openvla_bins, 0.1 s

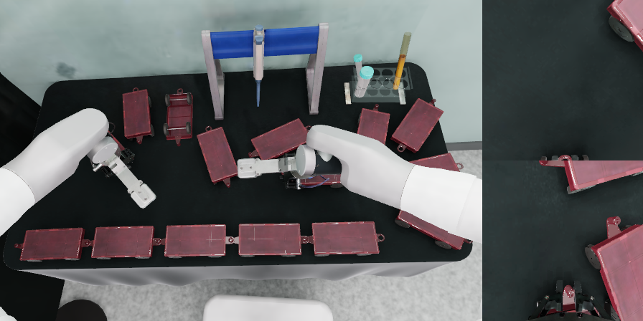R 114 33 906, -16 13 98, -3 -99 13, 14. L -319 20 926, -7 25 97, -72 66 -22, 18. Camera 886, -7 -40 -92

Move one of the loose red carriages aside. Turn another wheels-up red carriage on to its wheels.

128 128 128 128 128 128 0 128 129 130 126 129 128 0
